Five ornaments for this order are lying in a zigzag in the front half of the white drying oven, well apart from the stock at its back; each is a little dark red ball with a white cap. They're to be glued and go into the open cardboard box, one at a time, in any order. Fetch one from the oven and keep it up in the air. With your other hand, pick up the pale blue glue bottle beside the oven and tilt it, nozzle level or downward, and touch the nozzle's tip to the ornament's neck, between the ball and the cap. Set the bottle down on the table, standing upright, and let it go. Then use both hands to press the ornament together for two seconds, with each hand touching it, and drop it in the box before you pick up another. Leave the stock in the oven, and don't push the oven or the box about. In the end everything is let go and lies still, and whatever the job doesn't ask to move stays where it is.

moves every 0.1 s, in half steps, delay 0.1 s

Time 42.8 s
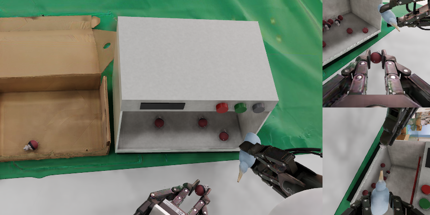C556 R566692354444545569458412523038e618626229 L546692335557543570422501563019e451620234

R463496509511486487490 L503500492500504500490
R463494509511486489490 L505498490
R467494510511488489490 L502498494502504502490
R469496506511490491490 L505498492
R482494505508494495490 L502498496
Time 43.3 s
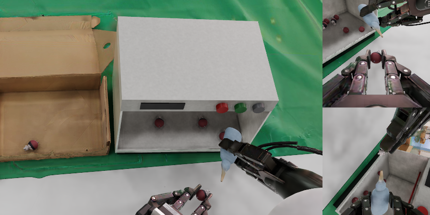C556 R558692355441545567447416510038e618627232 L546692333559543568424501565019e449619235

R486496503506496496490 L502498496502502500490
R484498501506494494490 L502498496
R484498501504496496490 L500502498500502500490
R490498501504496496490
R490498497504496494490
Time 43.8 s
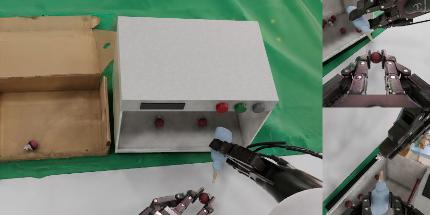C556 R554692355439545566443418503038e617628233 L547692331560542568425501566019e448618236

R490498495504496494490
R490496495504496496490
R490498493504496496490
R494498496
hold
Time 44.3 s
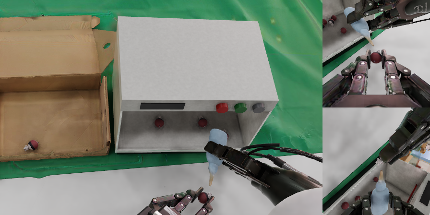C556 R551692353438545565439421497038e616628232 L547692331560542568425501566019e448618237

hold
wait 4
R496502498
R492502493
R494502494
R497502492
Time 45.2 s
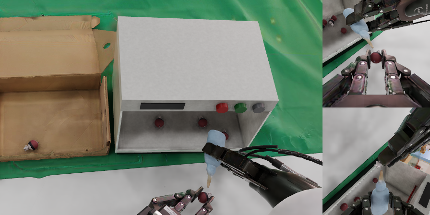C556 R550692352439545565439421497038e616628232 L547692331560542568425500566019e448618237

R499502490
R497502488
R497502490
R498502496
R498500498
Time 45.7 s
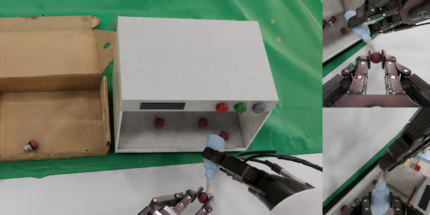C556 R550692350439545565439421497038e615627230 L547692331560542568425500566019e448618237

hold
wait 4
R500502496
hold
hold
hold
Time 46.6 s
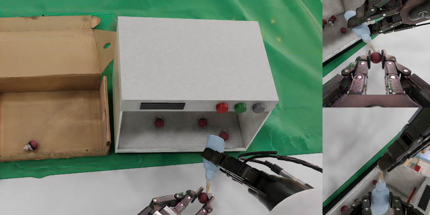C556 R550692350439545565439421497038e615627230 L547692331560543567425500566019e448618237

hold
R501498512
R504496524
R514494527498504504490
R526494524495508508490
R543498515489514513490
R557498510483520519490
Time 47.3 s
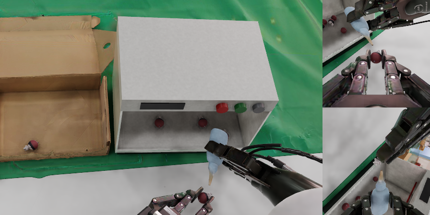C556 R552691354439544566443418502038e616627232 L547692331560543568425500566019e448618237

R564502505480524521490
R566502501480524521490
R564502497480524523490
R566502497480524523490
R564506497482524523490 L500500502
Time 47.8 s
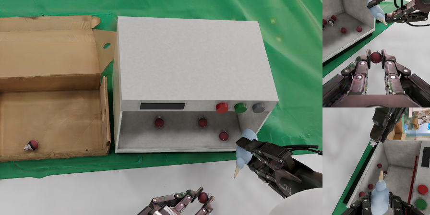C556 R567691354444544570465410528038e619625229 L547692331560543568425500566019e448618237

R562504499482524523490 L500500504498500498490
R558508502480524525490 L500500506496498496490
R554506508482524523490 L499502508494496496490
R551506514484524523490 L499502510493496491490
R549506518484524525490 L501500512493494489490
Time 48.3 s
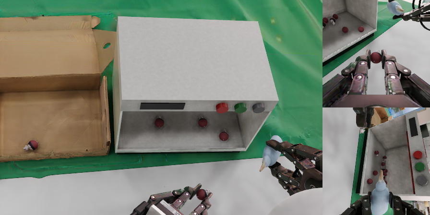C556 R580692355450544575495412548038e621624227 L547692333560542568424505565019e448618238

R547508521484524525490 L497504514492496493490
R540504529484524525490 L499502514491494491490
R538506535486524525490 L499498518491494489490
R533506537486524525490 L501500514491494489490
R529508540486526527490 L499502514493494491490
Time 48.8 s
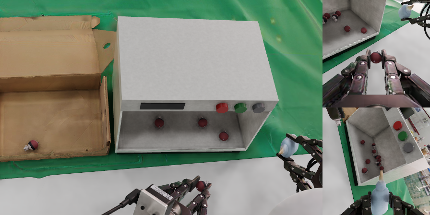C556 R590693360455544578524422558038e623624230 L546692337560542568422516560019e447619241

R527506544488524525490 L499504512491494491490
R523508548488524525490 L501502512493496491490
R520508552488524525490 L501500512493496491490
R516510553488522527490 L499502512494496494490e504504502
R516510555488522527490 L499502510492494493490
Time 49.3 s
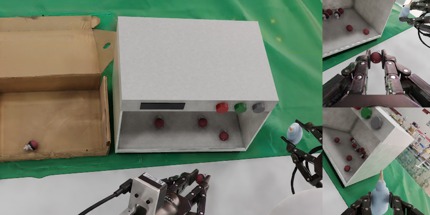C556 R596697371463544582558442557038e623627237 L545692341560542568420527554019e447619244

R516510555490524525490 L499502510492494493490
R514510553490522525490 L501500508493496491490e497500516
R512512549490522527490 L501500510494496494490e495498520
R514510549492522523490 L499502510496498496490
R513510545492522523490 L502502506494498494490
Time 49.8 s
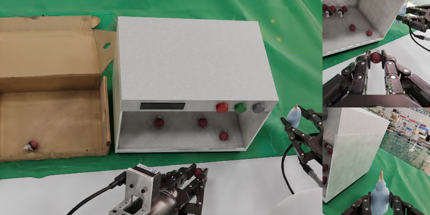C556 R600700383470545584581466547038e623630247 L545692344560542568420535549019e448620245

R509512543492520523490 L497504508494498496490e502502502
R509514539494520524490 L497504508494496496490e504504498
R507516535494520524490 L499502508496496496490
R506520525494518522490 L502502504496498496490
R507522517495516518490 L502500506496498496490
